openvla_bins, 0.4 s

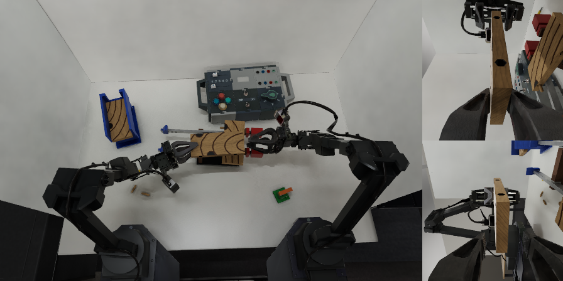R 130 8 861, -100 6 -1, 1 38 93, 42. L -53 18 857, 92 -37 15, 1 39 92, 16. Camera 1017, -1 -39 -92

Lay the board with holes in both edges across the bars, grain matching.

114 128 128 128 128 128 159 128 128 128 128 128 128 0
